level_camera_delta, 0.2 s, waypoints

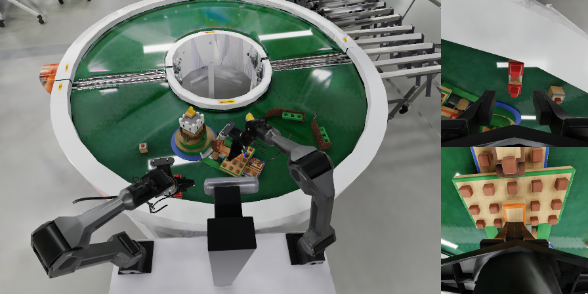R 72 854 568, -28 94 18, -55 0 -83, 0. L -155 798 371, 1 94 35, -99 6 -14, 50. Camera 920, 1 82 57, 100 -1 0

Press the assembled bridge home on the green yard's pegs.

R511532483490498492500 L500499513507505504501
